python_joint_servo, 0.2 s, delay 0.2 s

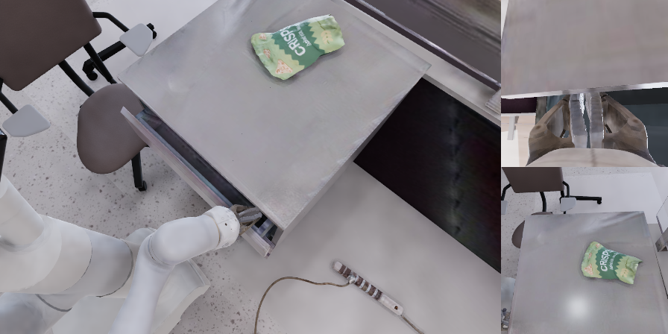R joints -92 33 109 125 -89 46 -96, 370 -223 -116, 74 -23 -63, 31 95 2, 0. Camera 230 -327 676, 27 24 -93, 67 -74 0
arm.servo_j([-1.614, 0.570, 1.903, 2.189, -1.555, 0.799, -1.673])
arm.gripper.move(0.000)

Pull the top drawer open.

arm.servo_j([-1.735, 0.393, 1.898, 2.150, -1.071, 0.732, -1.982])
